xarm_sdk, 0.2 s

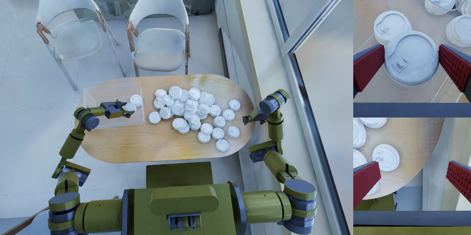R 405 -440 140, -2 -1 -100, -4 -100 1, 83. L 565 292 87, 38 -46 -80, -76 -65 1, 70. Camera 80 12 1234, 33 -1 -94, -5 -100 -1
right.set_servo_cartesian([404.9, -439.8, 139.7, 179.5, 1.0, -2.4])
right.set_gripper_position(850)
left.set_servo_cartesian([564.7, 292.0, 86.9, 179.1, -36.9, -48.9])
left.set_gripper_position(716)

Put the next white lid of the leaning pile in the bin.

right.set_servo_cartesian([406.9, -438.6, 141.0, 179.6, 0.8, -2.4])
left.set_gripper_position(609)
